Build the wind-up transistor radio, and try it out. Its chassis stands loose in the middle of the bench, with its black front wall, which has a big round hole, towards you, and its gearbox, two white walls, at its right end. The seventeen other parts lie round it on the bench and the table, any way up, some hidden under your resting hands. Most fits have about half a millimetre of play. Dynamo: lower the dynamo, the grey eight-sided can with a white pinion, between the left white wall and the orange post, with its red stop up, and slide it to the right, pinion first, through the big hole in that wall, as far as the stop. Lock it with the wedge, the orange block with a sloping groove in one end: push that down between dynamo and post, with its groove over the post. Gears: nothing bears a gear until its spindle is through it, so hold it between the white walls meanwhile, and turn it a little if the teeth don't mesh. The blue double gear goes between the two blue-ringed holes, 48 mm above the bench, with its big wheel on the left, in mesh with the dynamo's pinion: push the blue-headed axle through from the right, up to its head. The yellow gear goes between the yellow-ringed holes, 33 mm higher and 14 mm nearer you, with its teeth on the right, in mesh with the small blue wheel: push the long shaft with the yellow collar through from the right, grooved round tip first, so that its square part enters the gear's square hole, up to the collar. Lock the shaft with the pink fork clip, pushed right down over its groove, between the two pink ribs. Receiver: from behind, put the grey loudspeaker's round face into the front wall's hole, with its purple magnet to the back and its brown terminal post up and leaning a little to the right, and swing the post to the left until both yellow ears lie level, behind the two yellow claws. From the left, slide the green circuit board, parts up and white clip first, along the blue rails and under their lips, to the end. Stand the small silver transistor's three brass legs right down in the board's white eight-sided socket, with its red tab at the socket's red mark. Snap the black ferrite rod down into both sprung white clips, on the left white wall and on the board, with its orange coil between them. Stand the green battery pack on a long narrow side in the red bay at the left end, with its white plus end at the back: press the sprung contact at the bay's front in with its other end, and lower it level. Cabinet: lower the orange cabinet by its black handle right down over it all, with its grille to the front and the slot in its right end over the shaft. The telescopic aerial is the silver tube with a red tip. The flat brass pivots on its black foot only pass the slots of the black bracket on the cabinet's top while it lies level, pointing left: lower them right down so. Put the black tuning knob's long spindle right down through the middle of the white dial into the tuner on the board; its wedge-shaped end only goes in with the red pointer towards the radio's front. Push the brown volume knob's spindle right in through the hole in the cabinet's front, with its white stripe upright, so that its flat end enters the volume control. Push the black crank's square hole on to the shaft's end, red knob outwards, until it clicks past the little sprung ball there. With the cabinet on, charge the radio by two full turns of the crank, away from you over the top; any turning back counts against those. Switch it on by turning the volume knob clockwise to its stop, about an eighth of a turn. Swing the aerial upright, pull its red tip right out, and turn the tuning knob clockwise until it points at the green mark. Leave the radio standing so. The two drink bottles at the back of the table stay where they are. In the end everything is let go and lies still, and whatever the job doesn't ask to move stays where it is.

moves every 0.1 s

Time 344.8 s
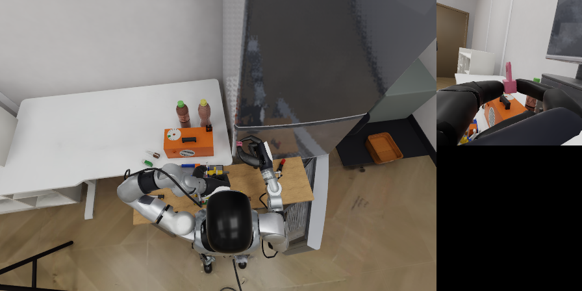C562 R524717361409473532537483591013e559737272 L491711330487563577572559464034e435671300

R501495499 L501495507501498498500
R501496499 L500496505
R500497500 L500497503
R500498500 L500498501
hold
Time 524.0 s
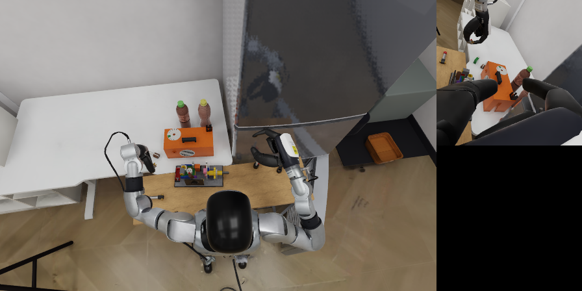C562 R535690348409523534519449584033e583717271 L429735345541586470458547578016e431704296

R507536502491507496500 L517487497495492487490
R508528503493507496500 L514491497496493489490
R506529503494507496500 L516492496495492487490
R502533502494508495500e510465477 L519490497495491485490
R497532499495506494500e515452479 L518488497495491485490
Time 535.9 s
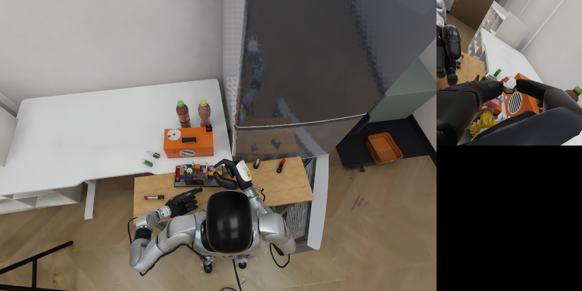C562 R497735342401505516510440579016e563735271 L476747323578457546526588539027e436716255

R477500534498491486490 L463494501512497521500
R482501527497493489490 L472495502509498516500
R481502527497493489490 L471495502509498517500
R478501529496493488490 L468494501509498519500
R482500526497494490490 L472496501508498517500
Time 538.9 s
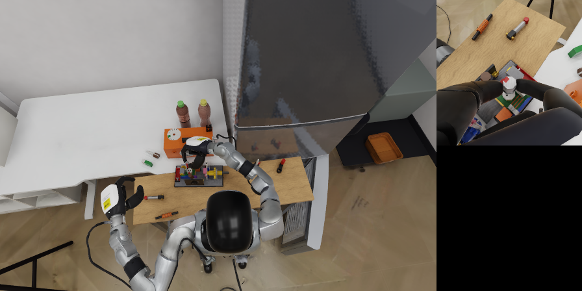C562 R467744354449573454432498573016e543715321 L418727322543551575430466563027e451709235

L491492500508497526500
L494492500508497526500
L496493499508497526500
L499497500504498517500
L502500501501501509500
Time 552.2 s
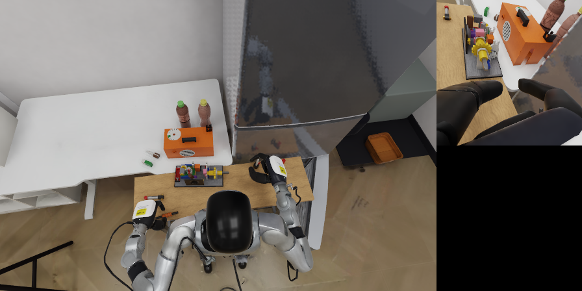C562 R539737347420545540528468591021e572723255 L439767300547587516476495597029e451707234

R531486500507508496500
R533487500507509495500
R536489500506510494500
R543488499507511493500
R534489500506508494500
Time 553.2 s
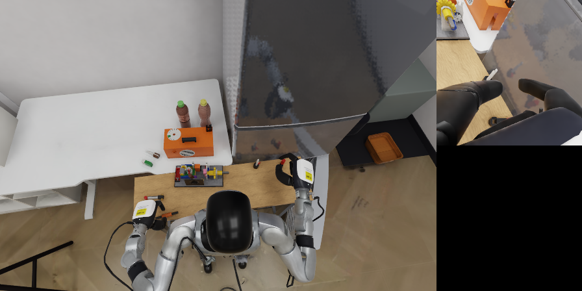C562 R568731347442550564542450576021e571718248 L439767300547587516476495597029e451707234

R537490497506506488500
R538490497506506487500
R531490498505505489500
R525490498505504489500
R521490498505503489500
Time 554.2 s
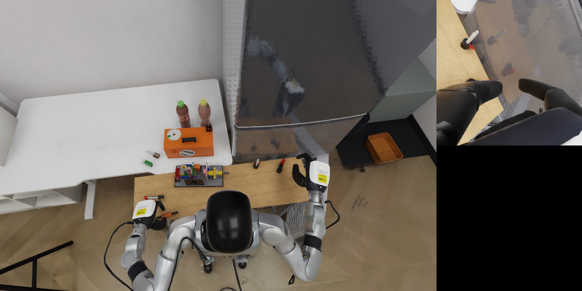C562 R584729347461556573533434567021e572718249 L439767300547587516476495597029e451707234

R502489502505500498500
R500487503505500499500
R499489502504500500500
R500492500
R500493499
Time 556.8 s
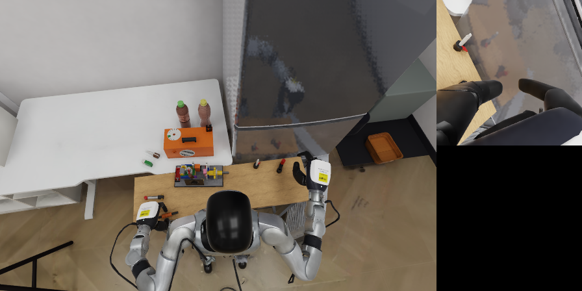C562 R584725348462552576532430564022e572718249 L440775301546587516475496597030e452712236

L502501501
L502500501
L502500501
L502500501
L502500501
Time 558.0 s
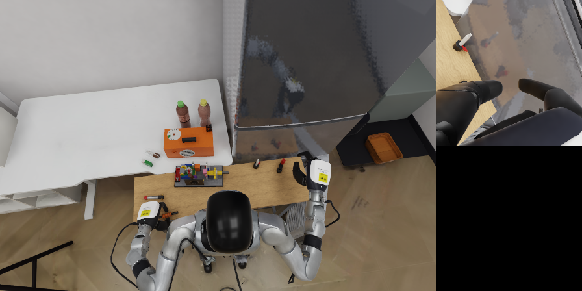C562 R584725348462552576532430564022e572718249 L441776301547587516476495597027e452712236

hold
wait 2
L499501499500500500477
L499501500500500500477
L500501500500500500491
L500500500500500500491
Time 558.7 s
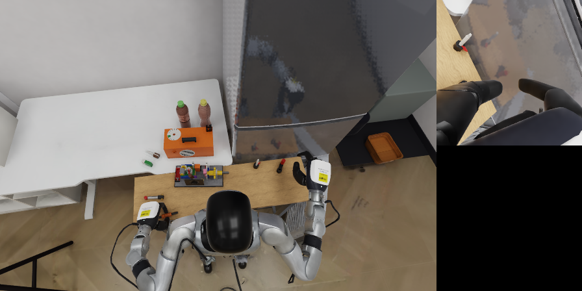C562 R584725348462552576532430564022e572718249 L441776301547587516476495597016e452712236

L500500500500500500491
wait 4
L500491500
L499481499
L500467508
L501456519502502500491
L509452536503503500491
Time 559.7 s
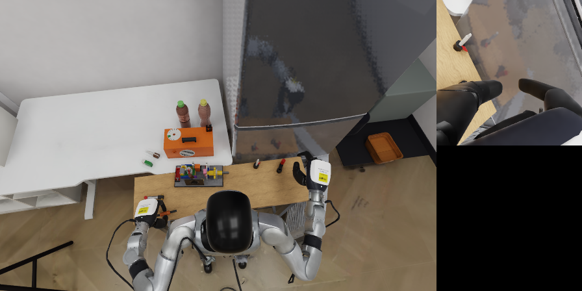C562 R584725348462552576533430564022e572718249 L441766303547587514477497597016e450708235

L515451547503504500491
L517459547503503499491
L517468541502503499491
L515475536
L511483526501501500491
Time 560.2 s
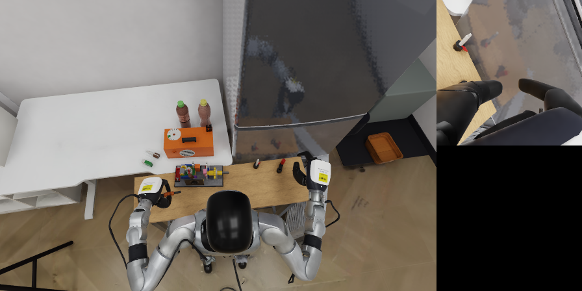C562 R584725348462552576533430564022e572718249 L447752321547587513483494598016e442708241

L513484525
L514484528501502501491
L515482530502502501491
L515484530501502501491
L515485530501502501491
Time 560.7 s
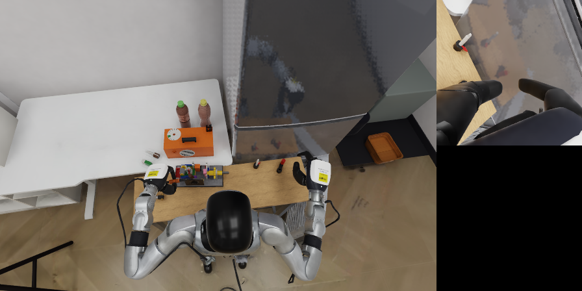C562 R584725348462552576533430564022e572718249 L453745333547587513487492599016e435710252

L517484533
L517485533502501501491
L514488528
L516490527501501501491
L519491529501502501491
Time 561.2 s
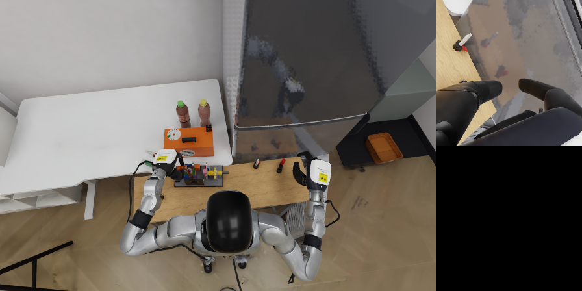C562 R584725348462552576533430564022e572718249 L462739347548587513491490599016e429710269

L522490532501503501491e500502546
L514496524e503504534
L514501523501501502491
L518503526504502503491
L523501530505503503491
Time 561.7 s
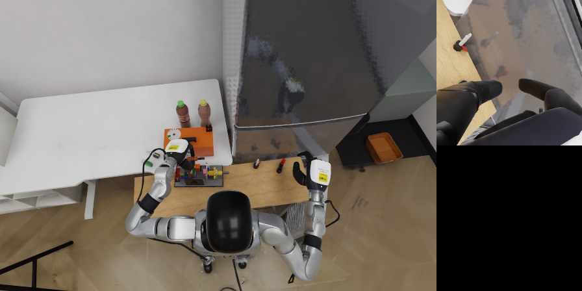C562 R584725348462552576533430564022e572718249 L473739356551586509498491600016e430712284

L514500523505502503491
L506507515504501503491
L502510512505501502491
L503509512506502502491
L501504511506502503491
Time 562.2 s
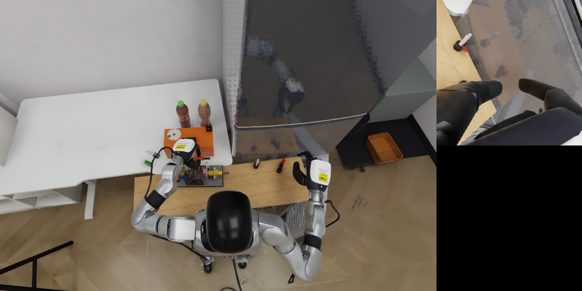C562 R584725348462552576533430564022e572718249 L478746359551586506501492600016e433715288

L500500508504501502491
L499498505503500502491
L498497504502500501491
L498496504
L499495504503500500491
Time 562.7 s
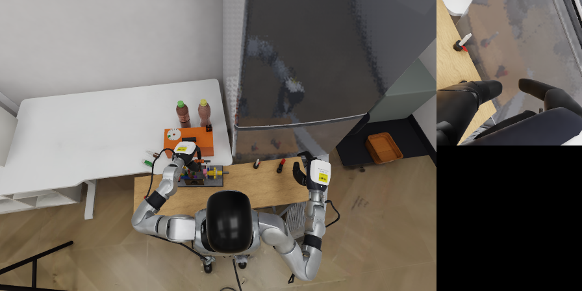C562 R584725348462552576533430564022e572718249 L478750357550586503502495600016e433716287

L499495504502499500491
L500494505
L499492507503500501491
L500491507504500501491
L500490508504500501491
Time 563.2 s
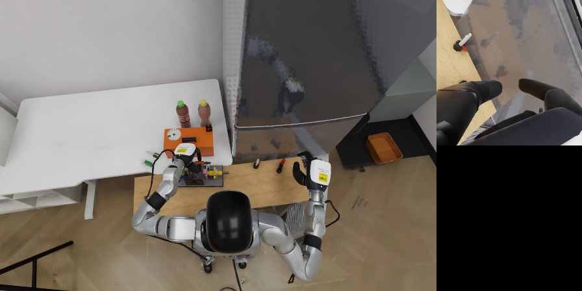C562 R584725348462552576533430564022e572718249 L478752356551586502501498600016e433716287

L499489508505500501491
L499489508505500501491
L499488509505500501491
L499489508505500501491
L499492506504500501491
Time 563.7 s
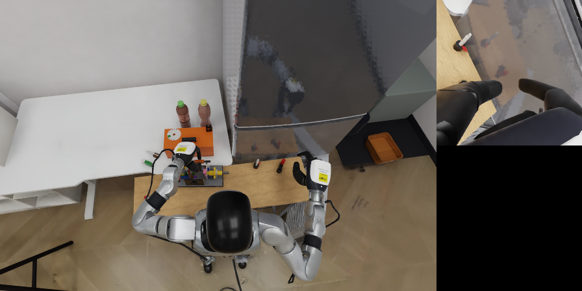C562 R584725348462552576533430564022e572718249 L478750358551586504501495600016e433716287

L500496503
L500498502
L500498501
hold
hold
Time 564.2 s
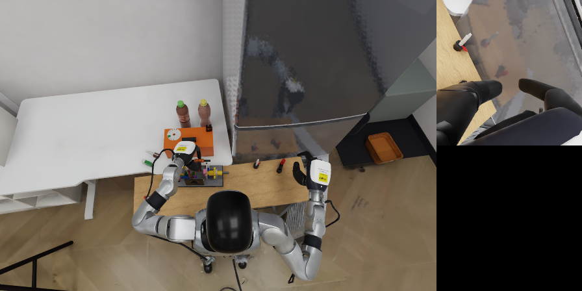C562 R584725348462552576533430564022e572718249 L478749358551586505501493600016e433716287

hold
hold
L501505499502501499491
L502508499503501499491
L502510499504501498491
L500510499504500498491
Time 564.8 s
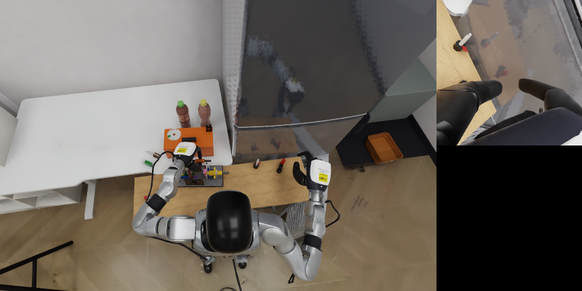C562 R584725348462552576533430564022e572718249 L479751358552585509502489599016e434718285

L500509498
L499508500502500500491
L498508501502500500491
L498511499
L499509497
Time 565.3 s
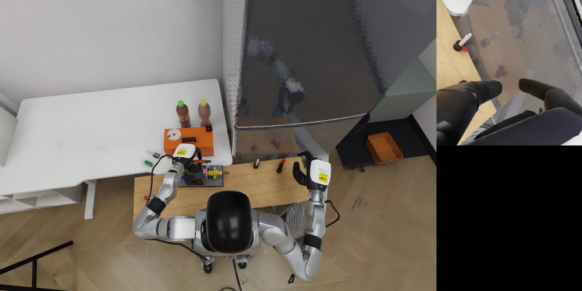C562 R584725348462552576533430564022e572718249 L478753358553584512502484599016e434719283

L500507497
L500506497
L500506497
L500506497
L499505497
L500504498
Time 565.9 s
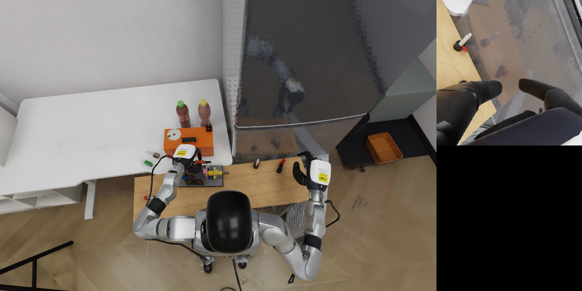C562 R584725348462552576533430564022e572718249 L478754358553584512502485599016e434719282

L500502499
hold
hold
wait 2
L500502500500499501491
L499504501
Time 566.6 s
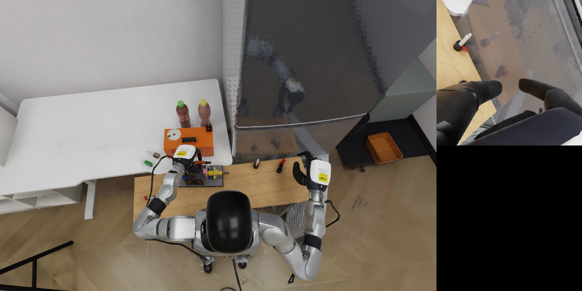C562 R584725348462552576533430564022e572718249 L478755358553584511501486599016e434719282

L499505501
L500505501
L500505501
L500506501
L500507500
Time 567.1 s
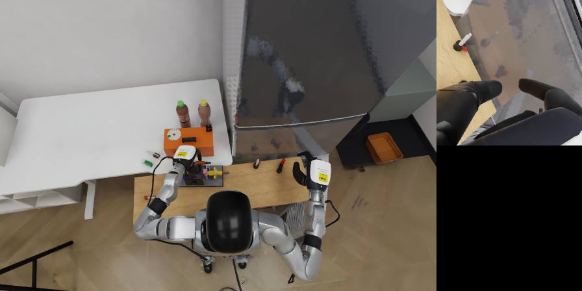C562 R584725348462552576533430564022e572718249 L478757358552584512501485599016e435720282

L500509499
L500510498
L499511498
L499508497
L499504499
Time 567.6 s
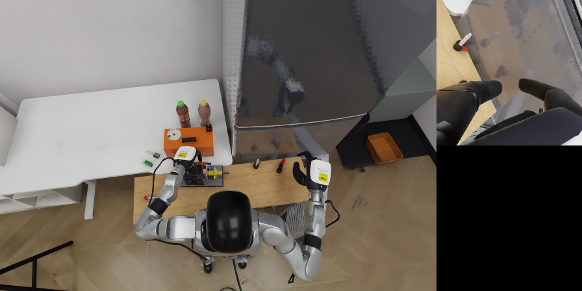C562 R584725348462552576533430564022e572718249 L478759358552584512501485599016e435721282

L499503499
L499503499
L499503498
L499503498
L499502499
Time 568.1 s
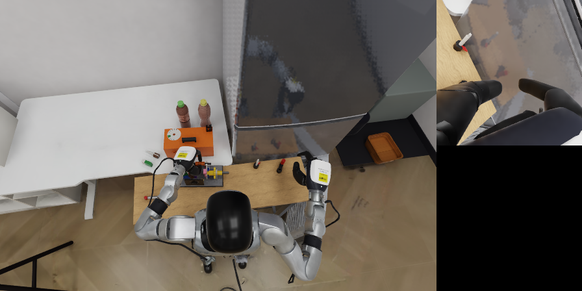C562 R584725348462552576533430564022e572718249 L478759358552584513501484599016e435721282

L499502499
L499502499
L499502499
L499502499
L500502499
L499502499
L500502499
L500503499
L500503499
L500503499
L500503498
L500503499
L500503499
L500503498
L500503498
L500503498
L500502498499499500535
L501501498499499500535
L501501498499499500522
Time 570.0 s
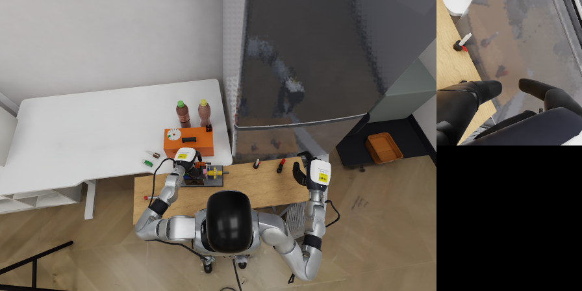C562 R584725348462552576533430564023e572718249 L477762357551585511500488599035e435721282

L504494502502501499507
L505486503504501499505
L505481503504502499505
L504477504504501499500
L503475505504501499500
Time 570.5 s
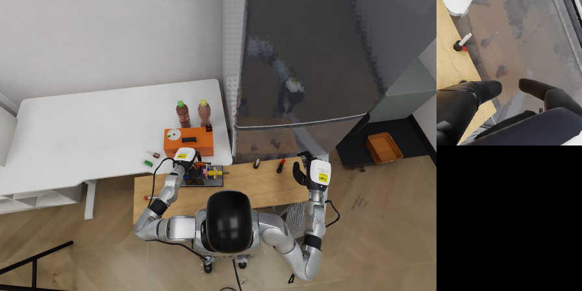C562 R584725348462552576533430564023e572718249 L477759357551586510500488599036e435720282

L504474505503501499500
L504473505504501499500
L503474505504501498500
L503475504504501498500
L503480504503501498500
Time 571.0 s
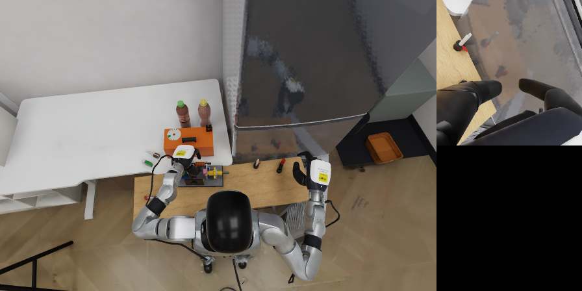C562 R584725348462552576533430564023e572718249 L477753357551586510500488599036e433718282

L504484504504501499500
L504488505504501499500
L504489505504501499500
L503490505504501499500
L503490505504501499500
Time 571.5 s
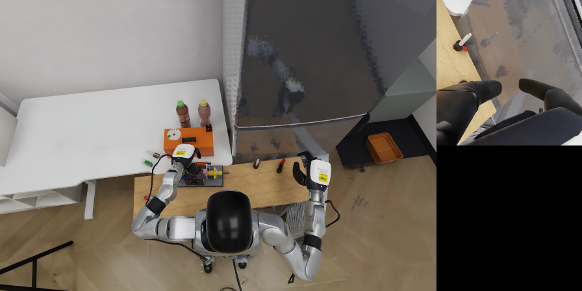C562 R584725348462552576533430564023e572718249 L477752357551585511500488599037e433718283

L503491504503501499500
L502493503
L502496501
hold
hold
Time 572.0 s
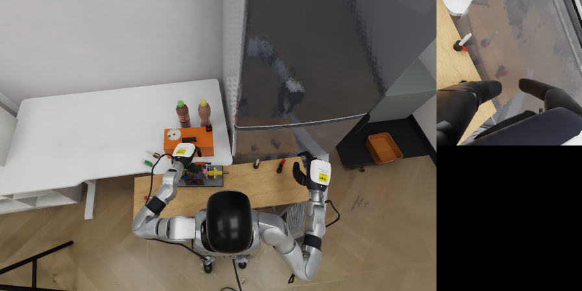C562 R584725348462552576533430564023e572718249 L478750358552585512501486599037e433718283

hold
hold
L495497500500499500533
L491494500500499500533
L479491501500495501519
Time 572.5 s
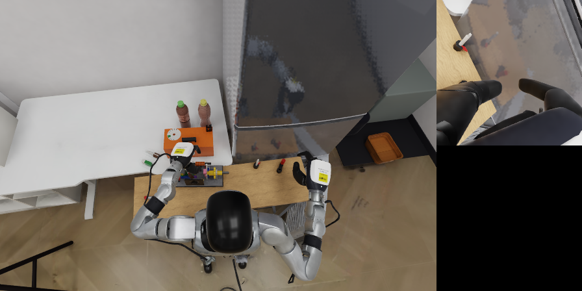C562 R584725348462552576533430564023e572718249 L476748358551585514499485599064e432717282

L471491502499491502506
L463493503499487503500
L459494505499484502500
L457496506499484502500
L456497507499483502500
